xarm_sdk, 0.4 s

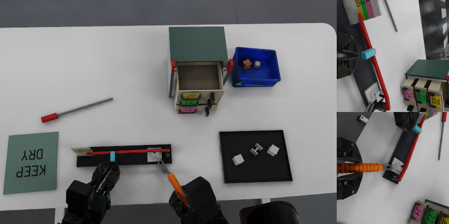R 280 -51 71, 55 30 -78, 49 -87 1, 18. L 361 126 29, 81 -30 -50, -35 -94 0, 0. Camera 174 11 858, 38 -4 -92, -2 -100 4
right.set_servo_cartesian([280.2, -50.9, 70.6, 179.6, -38.7, 29.5])
right.set_gripper_position(160)
left.set_servo_cartesian([361.3, 125.8, 29.3, -179.5, -59.8, -20.9])
left.set_gripper_position(0)

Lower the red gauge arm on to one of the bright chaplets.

right.set_servo_cartesian([281.0, -51.9, 71.3, 179.7, -38.7, 29.4])
right.set_gripper_position(0)
left.set_servo_cartesian([360.7, 124.3, 36.1, -179.7, -59.9, -20.7])
